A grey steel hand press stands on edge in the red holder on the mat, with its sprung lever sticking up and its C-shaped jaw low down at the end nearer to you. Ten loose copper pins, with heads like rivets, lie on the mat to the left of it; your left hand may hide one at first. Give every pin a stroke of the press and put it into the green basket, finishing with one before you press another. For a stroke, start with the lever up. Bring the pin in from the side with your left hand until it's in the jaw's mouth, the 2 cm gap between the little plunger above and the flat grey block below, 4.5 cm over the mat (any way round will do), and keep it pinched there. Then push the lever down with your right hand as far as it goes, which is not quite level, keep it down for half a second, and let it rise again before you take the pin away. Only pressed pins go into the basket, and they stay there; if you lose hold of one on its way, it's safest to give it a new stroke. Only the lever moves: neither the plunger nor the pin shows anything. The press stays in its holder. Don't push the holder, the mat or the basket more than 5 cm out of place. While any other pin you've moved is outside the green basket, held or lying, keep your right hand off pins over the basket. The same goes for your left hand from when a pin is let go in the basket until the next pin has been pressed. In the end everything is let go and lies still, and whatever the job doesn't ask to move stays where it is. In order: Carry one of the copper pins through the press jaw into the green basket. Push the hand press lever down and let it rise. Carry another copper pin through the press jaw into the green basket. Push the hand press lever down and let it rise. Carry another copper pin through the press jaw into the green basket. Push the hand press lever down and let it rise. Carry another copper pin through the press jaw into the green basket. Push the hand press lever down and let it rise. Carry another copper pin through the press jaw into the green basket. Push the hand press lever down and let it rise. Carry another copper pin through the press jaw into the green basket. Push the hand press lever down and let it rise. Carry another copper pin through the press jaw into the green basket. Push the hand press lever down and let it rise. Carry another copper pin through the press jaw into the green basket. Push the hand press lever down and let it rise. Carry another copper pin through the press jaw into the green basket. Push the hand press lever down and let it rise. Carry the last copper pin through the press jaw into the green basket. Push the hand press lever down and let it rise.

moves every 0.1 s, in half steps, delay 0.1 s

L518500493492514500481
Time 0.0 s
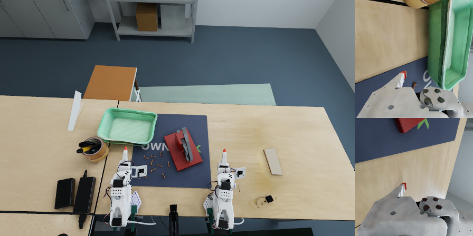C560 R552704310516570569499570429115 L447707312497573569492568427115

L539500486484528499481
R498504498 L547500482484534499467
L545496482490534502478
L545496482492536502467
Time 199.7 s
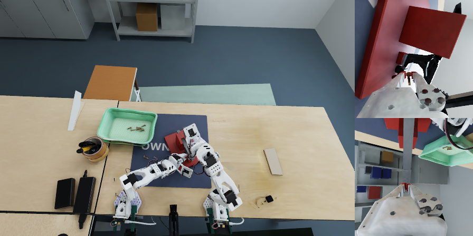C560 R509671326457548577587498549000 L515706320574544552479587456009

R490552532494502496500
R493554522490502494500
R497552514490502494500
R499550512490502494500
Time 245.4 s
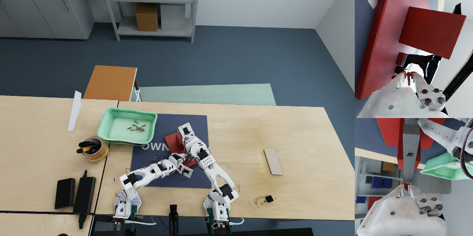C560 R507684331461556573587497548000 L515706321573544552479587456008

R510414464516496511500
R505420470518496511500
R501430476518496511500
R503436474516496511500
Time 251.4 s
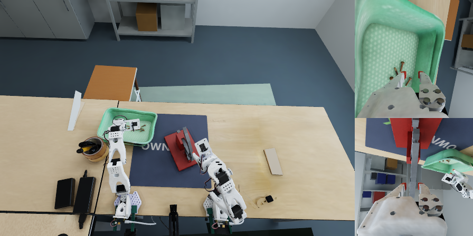C560 R520673311462553576589497546020 L434700359488578561508562422020

L500488500
L500488502
L500490502
L500492500
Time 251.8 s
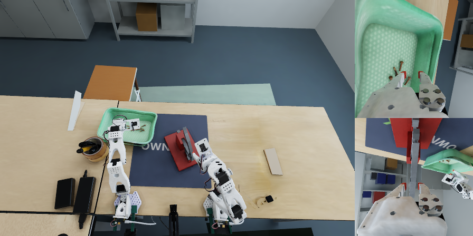C560 R520673311462553576589497546020 L434699359488578562508563423020

hold
L500496500
hold
hold
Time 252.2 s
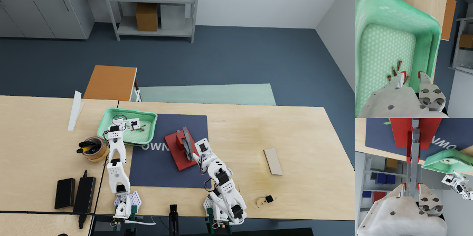C560 R520673311462553576589497546020 L434698359488577563508564423020

L503490484
L506484468502500500500
L508478454
L509482442
L509484436
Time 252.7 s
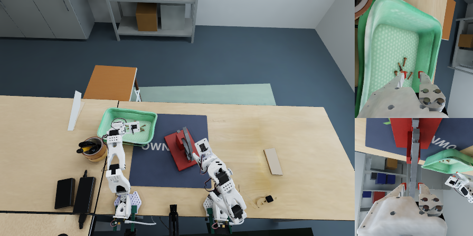C560 R520673311462553576589497546020 L435695352488576563508564424020

L509490434
L506498456498500500500
L506500462
L506500458
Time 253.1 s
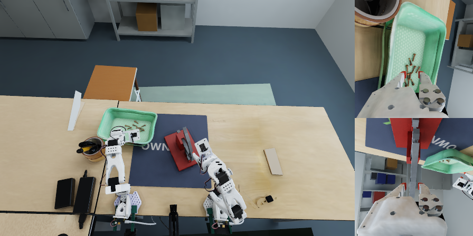C560 R520673311462553576589497546020 L437692341488576564508565424020

L508500458496500500500
L506502468
L503502474
L503502478
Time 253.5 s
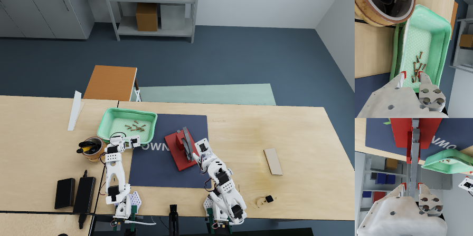C560 R520673311462553576589497546020 L438691334488577563508564424020

L503502482
L503502484
L503504484
L503502484
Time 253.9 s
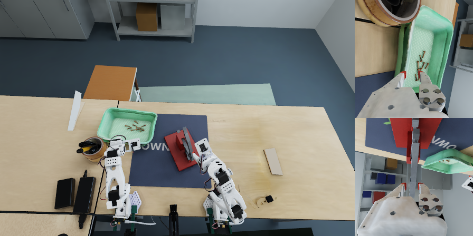C560 R520673311462553576589497546020 L438691330488577563508564424020

L503502484
L500502490
L500504496
hold
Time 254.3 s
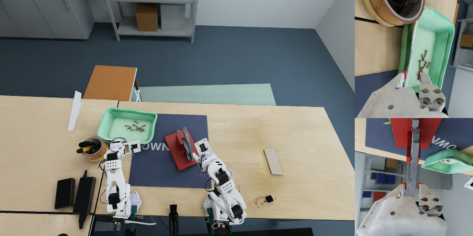C560 R520673311462553576589497546020 L439691328488577563508564424020

hold
hold
hold
hold
hold
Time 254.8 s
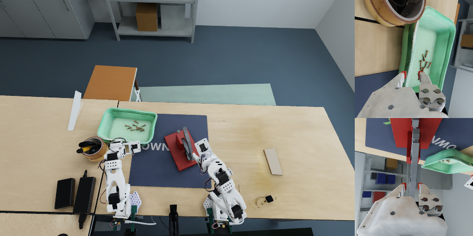C560 R520673311462553576589497546020 L439692328488577563508564423020

hold
hold
hold
hold
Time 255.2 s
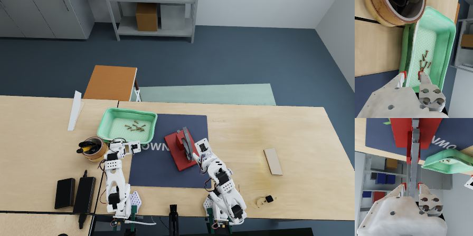C560 R520673311462553576589497546020 L439692328488577563508564423020

hold
hold
hold
hold
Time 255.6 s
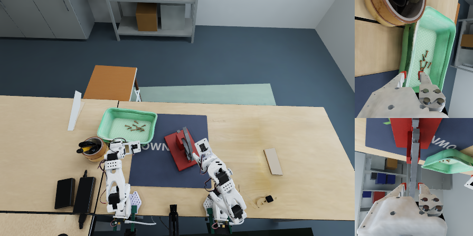C560 R520673311462553576589497546020 L439692328488577563508564423020

hold
hold
hold
hold
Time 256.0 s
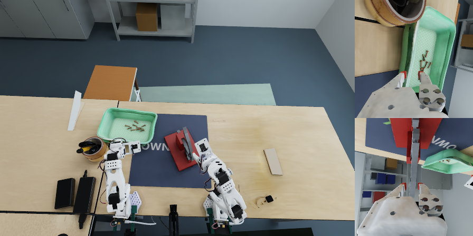C560 R520673311462553576589497546020 L439692328488577563508564423020

done
